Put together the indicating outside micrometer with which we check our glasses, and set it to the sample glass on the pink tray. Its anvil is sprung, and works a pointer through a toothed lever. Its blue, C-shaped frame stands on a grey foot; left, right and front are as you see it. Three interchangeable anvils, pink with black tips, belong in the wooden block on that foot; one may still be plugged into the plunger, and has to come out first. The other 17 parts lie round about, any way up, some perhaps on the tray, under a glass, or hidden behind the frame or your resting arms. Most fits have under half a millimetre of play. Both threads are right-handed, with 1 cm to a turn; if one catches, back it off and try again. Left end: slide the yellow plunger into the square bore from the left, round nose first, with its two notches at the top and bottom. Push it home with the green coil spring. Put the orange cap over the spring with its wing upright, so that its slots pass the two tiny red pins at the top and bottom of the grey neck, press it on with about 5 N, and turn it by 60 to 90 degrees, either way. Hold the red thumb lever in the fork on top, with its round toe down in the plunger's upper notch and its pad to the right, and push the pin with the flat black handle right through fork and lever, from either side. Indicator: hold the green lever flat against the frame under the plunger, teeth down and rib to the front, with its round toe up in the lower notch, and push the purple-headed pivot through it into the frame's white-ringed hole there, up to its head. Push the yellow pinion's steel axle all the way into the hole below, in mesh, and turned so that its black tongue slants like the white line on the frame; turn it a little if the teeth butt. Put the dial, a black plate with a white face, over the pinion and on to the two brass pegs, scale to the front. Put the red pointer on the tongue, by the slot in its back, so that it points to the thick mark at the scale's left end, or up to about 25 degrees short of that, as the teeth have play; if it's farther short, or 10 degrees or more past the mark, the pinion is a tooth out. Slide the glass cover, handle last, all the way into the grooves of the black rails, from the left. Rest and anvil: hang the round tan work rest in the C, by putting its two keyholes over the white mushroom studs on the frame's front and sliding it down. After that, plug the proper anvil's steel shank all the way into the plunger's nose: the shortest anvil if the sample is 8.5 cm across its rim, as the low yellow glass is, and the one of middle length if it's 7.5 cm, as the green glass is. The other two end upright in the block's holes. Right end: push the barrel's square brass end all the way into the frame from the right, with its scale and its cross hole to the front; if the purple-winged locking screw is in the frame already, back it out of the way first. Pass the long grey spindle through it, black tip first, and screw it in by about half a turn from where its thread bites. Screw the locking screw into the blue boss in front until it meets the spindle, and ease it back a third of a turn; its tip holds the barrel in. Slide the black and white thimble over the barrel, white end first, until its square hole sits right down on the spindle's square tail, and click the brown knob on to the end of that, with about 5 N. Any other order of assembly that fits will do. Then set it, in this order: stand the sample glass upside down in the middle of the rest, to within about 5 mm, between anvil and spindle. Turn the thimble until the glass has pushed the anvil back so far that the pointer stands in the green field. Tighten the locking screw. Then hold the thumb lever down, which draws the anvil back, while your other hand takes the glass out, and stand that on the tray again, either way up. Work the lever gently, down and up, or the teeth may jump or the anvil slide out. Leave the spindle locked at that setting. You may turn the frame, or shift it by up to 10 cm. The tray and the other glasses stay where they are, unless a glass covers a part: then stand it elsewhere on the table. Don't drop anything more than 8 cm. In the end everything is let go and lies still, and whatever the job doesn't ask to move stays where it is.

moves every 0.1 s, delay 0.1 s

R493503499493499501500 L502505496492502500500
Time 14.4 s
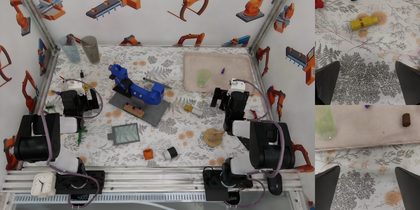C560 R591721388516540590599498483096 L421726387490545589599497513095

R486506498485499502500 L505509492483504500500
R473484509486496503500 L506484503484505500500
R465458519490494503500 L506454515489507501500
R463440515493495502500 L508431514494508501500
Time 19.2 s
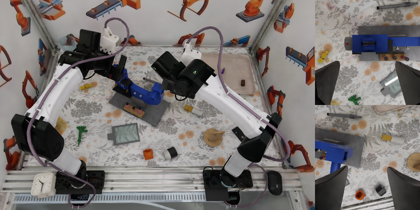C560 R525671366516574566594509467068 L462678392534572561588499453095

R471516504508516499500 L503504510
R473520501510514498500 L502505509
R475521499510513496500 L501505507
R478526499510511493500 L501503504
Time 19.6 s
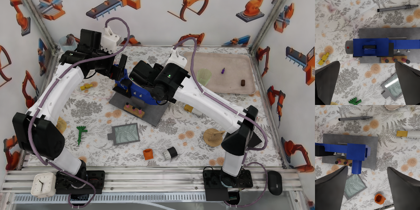C560 R513674366520569570589517458068 L462679394534571561588499452095

R481528502510510491500
R488534504509508487500
R493535505507506485500
R500528505505504486500
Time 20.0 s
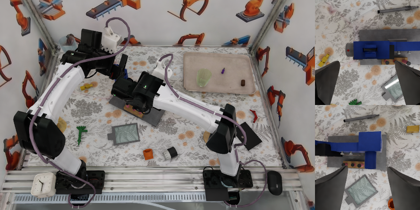C560 R503682366526562574587518454068 L463679395534571562588499452095

R505525505504503486500
R509522504502502486500
R510524503501502485500
R510527501500501484500
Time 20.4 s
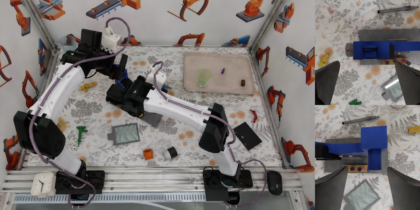C560 R501687367531558575586517452068 L463679395534571562588499452095

R510526500499500484500
R512524499499500484500
R513524499499500484500
R513526500498500484500
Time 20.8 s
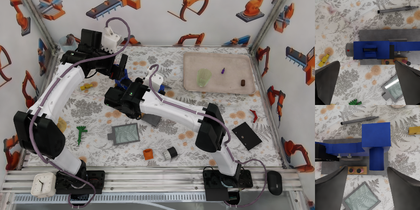C560 R500690367533556576586515451068 L463679395534571562588499452095

R513527499498500483500
R513525499498500484500
R513521499498500485500
R514518498498500486500
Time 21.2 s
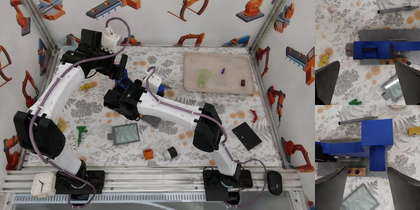C560 R500693368535555576587512451068 L463679395534571562588499452095

R514517498498500486500
R514517498498500487500
R514517498498500486500
R513515497497500488500
